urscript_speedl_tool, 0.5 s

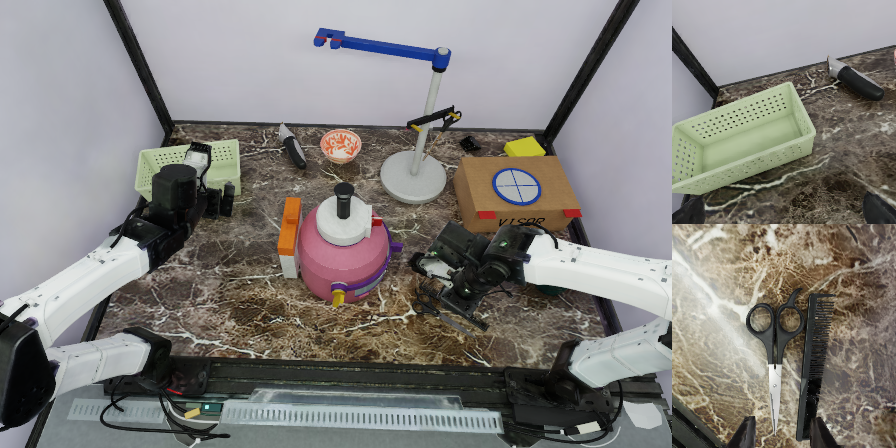R 240 777 342, -9 99 13, 59 -5 80, 32. L -275 661 557, -1 43 90, 97 21 -9, 91. Camera 863, 0 83 56, 100 0 0

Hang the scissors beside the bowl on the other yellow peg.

speedl(in_tool([0.000, -0.001, 0.001, 0.00, 0.01, 0.01]), a=5) # right
rq_move(169) # right
speedl(in_tool([0.000, 0.000, 0.000, 0.00, 0.00, 0.00]), a=5) # left
rq_move(0) # left
